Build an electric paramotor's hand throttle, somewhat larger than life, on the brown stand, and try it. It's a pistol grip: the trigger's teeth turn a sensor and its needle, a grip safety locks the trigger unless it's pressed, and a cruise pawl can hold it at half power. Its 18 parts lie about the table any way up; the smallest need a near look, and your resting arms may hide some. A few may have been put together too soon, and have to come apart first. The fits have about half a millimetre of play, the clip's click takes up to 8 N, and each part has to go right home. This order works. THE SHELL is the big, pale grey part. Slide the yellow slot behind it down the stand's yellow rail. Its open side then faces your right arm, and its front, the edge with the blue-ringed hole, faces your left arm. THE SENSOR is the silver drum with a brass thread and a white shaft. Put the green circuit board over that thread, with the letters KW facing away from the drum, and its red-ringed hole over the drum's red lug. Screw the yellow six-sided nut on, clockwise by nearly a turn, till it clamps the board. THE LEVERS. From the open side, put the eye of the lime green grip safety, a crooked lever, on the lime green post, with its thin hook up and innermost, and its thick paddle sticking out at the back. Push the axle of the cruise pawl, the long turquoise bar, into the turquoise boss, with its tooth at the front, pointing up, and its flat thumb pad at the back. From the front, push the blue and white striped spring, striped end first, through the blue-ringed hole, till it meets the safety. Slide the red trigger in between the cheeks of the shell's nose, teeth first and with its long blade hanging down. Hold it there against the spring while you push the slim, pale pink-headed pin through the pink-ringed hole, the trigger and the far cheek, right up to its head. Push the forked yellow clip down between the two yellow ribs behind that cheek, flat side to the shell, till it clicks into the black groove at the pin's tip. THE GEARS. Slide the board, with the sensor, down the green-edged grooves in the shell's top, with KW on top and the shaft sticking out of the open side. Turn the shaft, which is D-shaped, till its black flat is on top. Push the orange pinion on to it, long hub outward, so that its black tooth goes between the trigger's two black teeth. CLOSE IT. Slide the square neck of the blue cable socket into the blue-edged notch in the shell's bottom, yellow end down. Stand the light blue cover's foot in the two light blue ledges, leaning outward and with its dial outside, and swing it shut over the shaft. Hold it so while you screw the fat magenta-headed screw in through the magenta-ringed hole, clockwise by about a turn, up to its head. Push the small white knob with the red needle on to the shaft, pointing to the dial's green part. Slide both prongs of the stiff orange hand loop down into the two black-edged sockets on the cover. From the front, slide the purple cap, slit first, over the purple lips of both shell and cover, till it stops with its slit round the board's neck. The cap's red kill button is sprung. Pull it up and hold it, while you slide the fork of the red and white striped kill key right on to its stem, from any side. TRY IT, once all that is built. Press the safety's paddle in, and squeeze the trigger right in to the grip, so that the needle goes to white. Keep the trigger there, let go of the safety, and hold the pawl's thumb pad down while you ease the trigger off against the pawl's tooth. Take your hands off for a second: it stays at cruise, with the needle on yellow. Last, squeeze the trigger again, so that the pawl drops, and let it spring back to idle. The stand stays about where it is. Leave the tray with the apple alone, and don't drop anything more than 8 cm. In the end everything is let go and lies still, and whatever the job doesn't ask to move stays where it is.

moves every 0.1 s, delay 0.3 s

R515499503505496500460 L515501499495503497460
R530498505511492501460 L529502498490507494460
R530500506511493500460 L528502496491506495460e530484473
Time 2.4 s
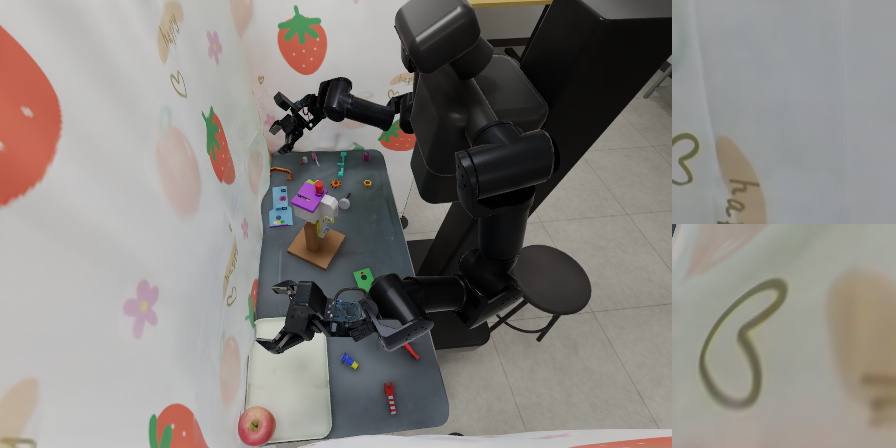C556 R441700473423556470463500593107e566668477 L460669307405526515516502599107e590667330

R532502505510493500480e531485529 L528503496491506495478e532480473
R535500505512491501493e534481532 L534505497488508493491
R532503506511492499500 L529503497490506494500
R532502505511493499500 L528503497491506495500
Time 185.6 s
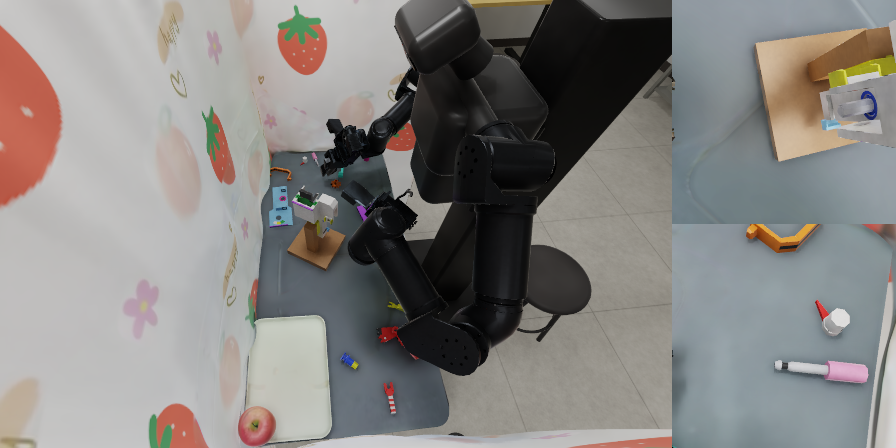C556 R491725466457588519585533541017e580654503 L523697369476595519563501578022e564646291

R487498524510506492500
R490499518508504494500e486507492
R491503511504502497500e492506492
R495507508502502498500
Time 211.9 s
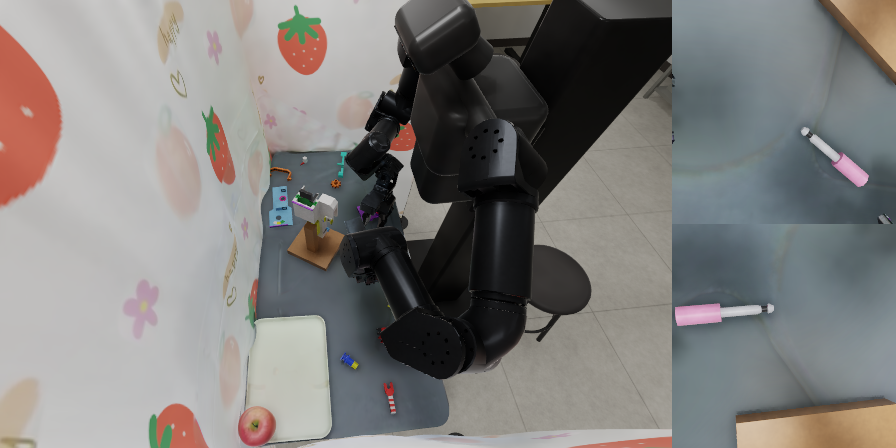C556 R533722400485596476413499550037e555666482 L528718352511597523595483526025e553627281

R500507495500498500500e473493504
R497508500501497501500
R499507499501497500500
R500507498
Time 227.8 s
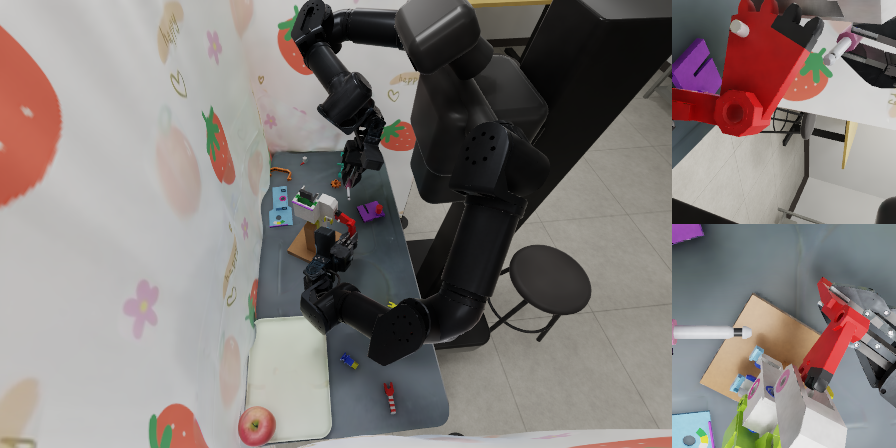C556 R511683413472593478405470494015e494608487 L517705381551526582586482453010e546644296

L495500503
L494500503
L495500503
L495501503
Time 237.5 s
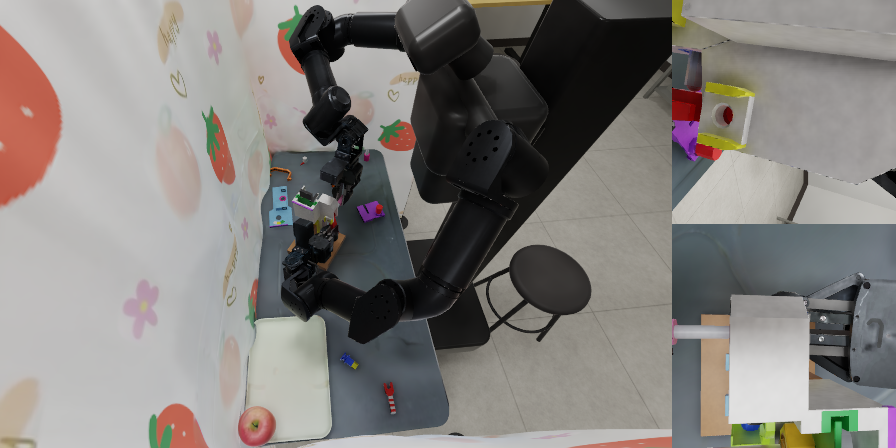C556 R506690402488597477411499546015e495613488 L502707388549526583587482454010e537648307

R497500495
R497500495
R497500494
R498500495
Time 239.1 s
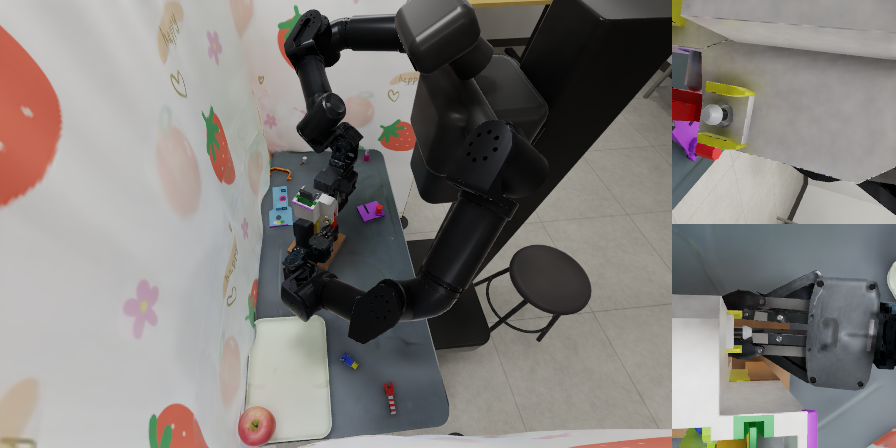C556 R502690395487596477411499546015e493613481 L502707388549526583587482454010e537648307

hold
R500500499500500500514 L500500500500499500514
R500500499500500500509 L500500500500499500509
R501491502500500500506 L495497486500502501506
R502482505 L491495472499504503500
R500484505 L488496476499502503500
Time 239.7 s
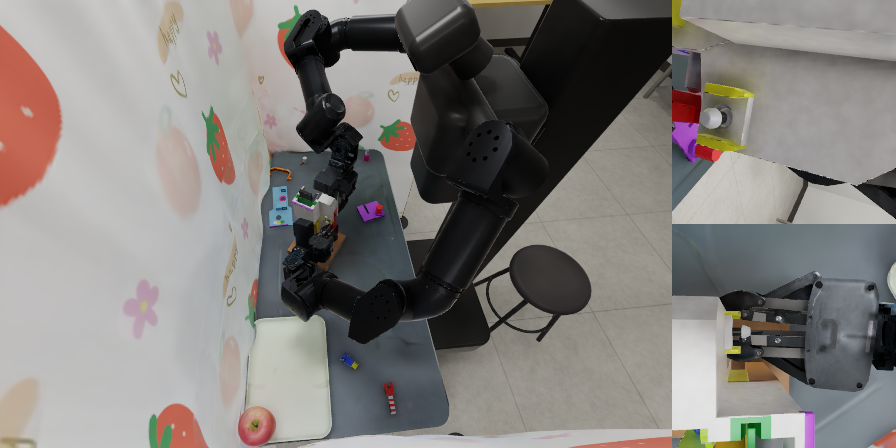C556 R502690395487597477411499546020e493612481 L502706388549526583587482455015e537648307

R500481505 L500500479498506507500
R503476507 L512504479497511512500
R500483504 L516505477496512514500
R498494502 L518506479496513514500
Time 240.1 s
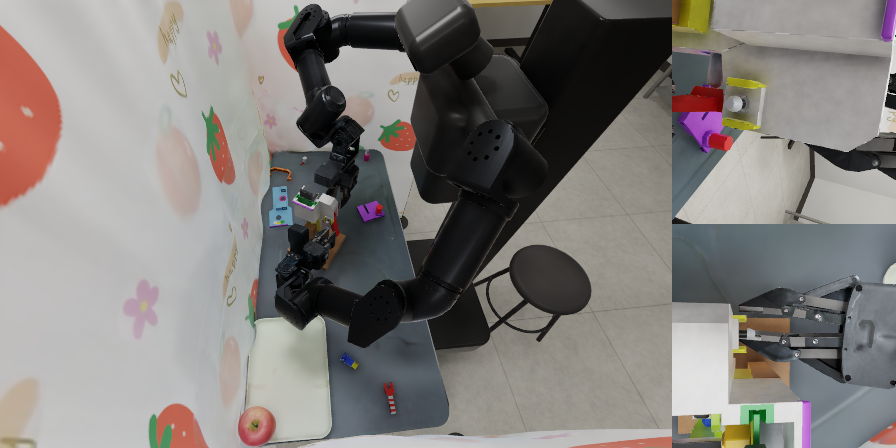C556 R503685396488597477411500546023e492610482 L500705381552529580585486450018e536646305

L520506481496513513500
L520506482497513513500
L521507481497513514500
L521507482497513514500
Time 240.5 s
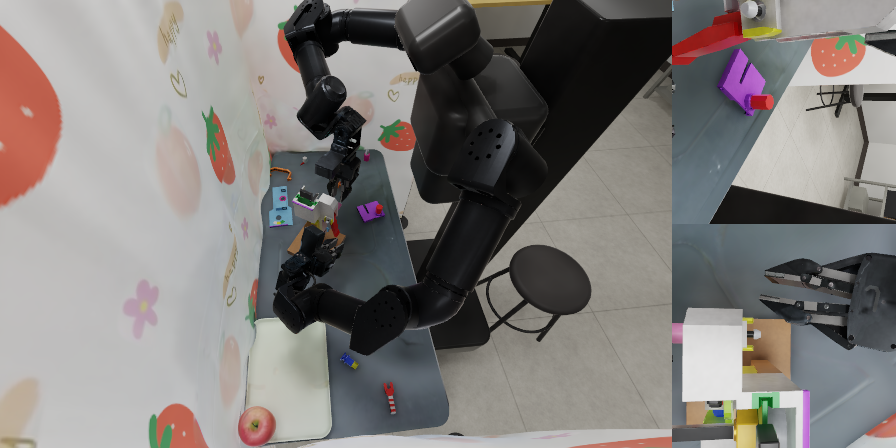C556 R504680397488596477411499546023e492606484 L506707372558544568576499436018e538643301

L522506483497513513500
L522506484496513513500
L522506483496513513500
L521505483497513513500
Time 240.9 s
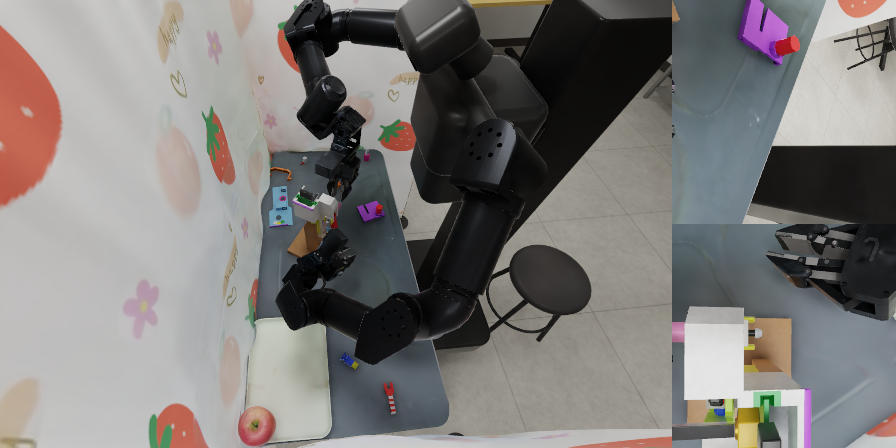C556 R504679397487597477411499546023e492606484 L515710365560559555562510422018e541640295

L522506483497513513500
L523507484497513513500
L523506484497513513500
L522505484497513513500
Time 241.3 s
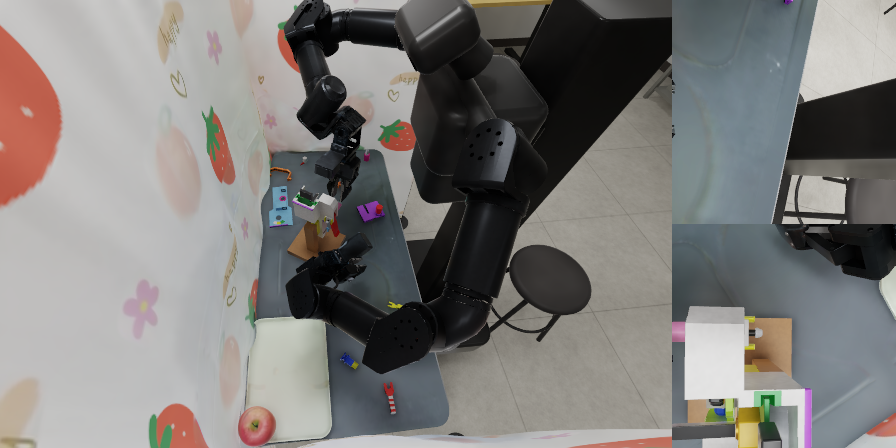C556 R504679397487597477411499546023e492606484 L523713358555573540543516411018e545636290

L522505484497513513500
L523505485498513512500
L524506485498513512500
L524506484497513513500
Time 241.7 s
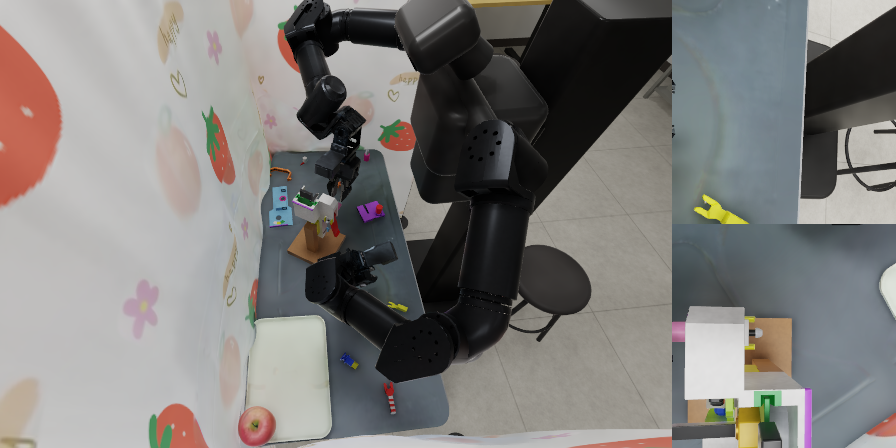C556 R504679397487597477411499546023e492606484 L531716352545585526521518404018e551632284

L524505485497513513500
L524505486497513512500
L524507486497513512500
L525508485497513512500
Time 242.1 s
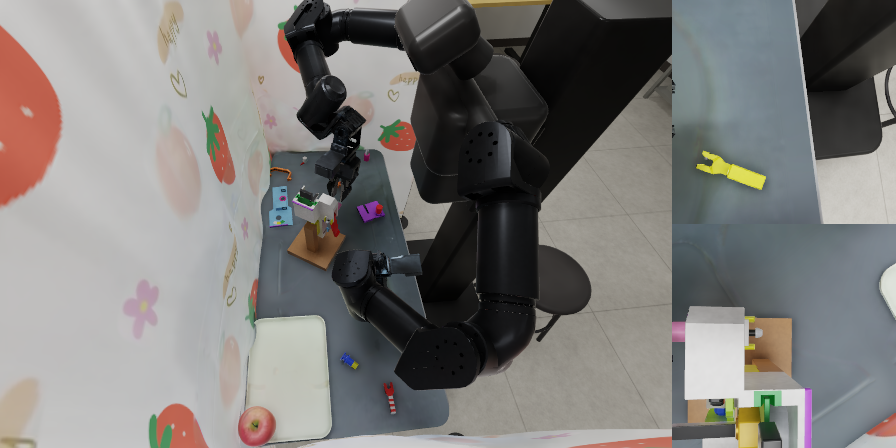C556 R504679397487597477411499546023e492606484 L539719345531594514499515401018e559627279

L525508486497512511500
L523507489498510509500
L519505493498508506500
L514508495499505504500
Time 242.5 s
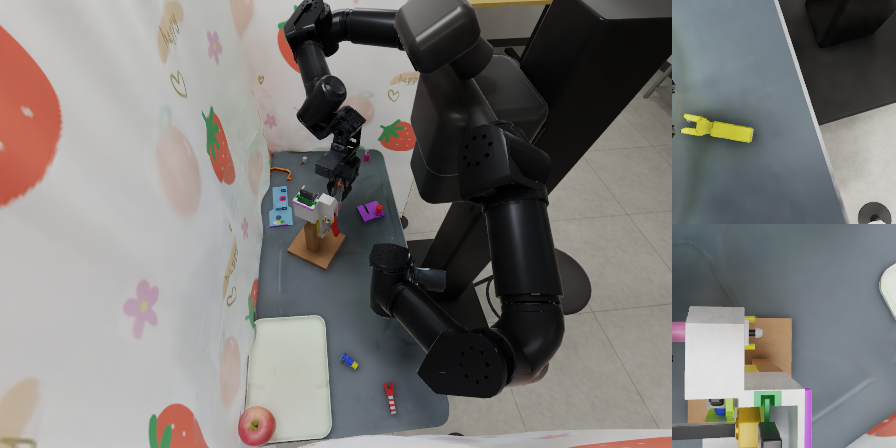C556 R504679397487597477411499546023e492606484 L546722339513599505477508403018e566622276

L509510497500503502500
L508509497499502501500
L505508497
L505508499500501501500
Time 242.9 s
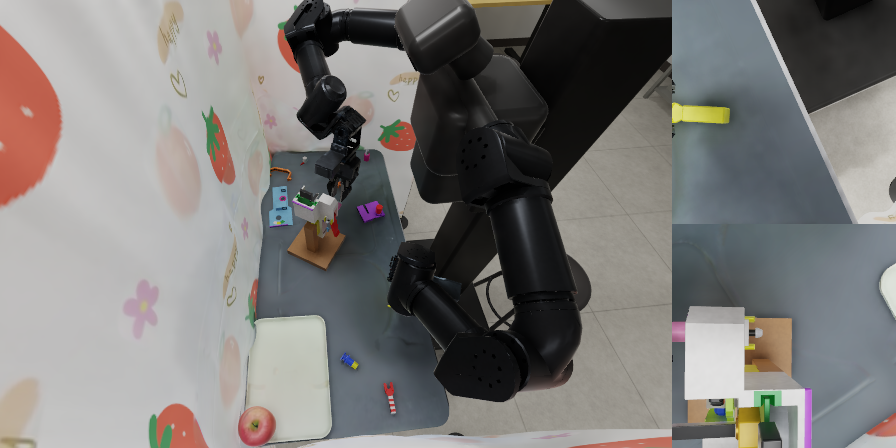C556 R504679397487597477411499546023e492606484 L551725336503600502467503406018e571619275

L504508498500502501500
L506508498499502501500
L505507498
L505504499
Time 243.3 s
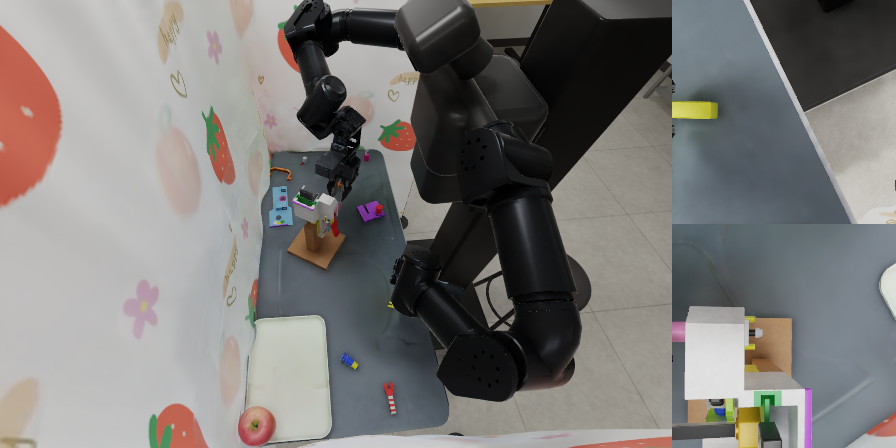C556 R504679397487597477411499546023e492606484 L552728335501600501465502407018e571620275

L502502500
hold
hold
L502501499
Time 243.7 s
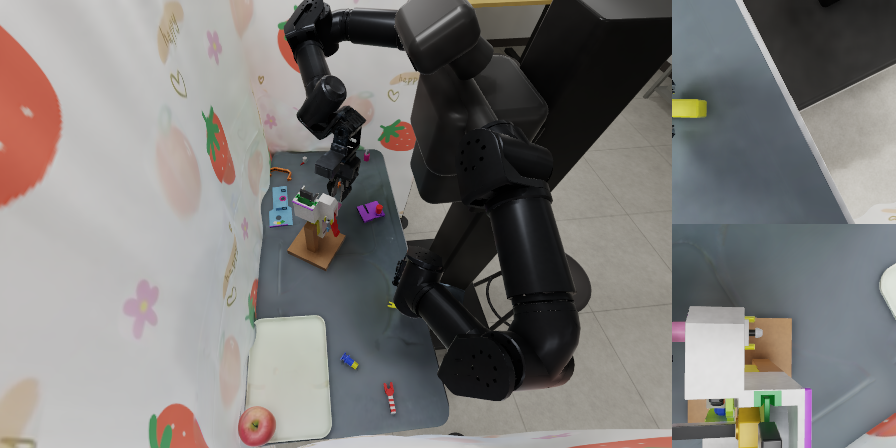C556 R504679397487597477411499546023e492606484 L553730335500600501463500407018e572621275

L502501499
hold
hold
hold
L499506500499500498516
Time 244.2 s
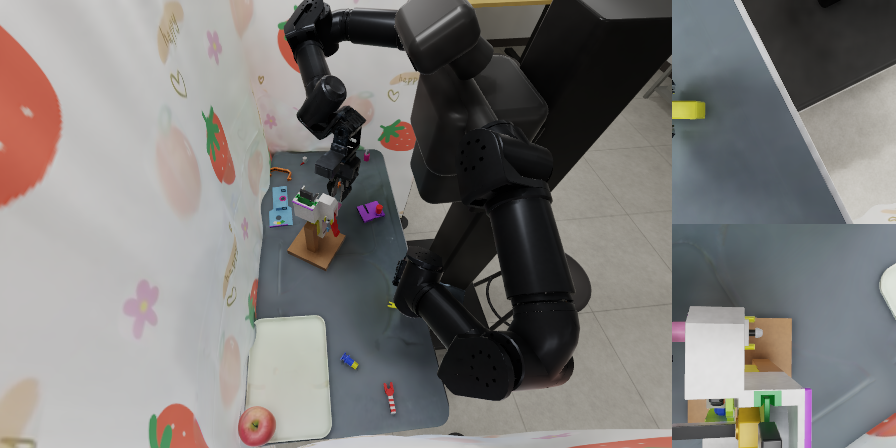C556 R504679397487597477411499546023e492606484 L553730335500600501463501407018e571621275

L499511501498500496516
L497508502499500498511
L496507501
L498507499
L499508500
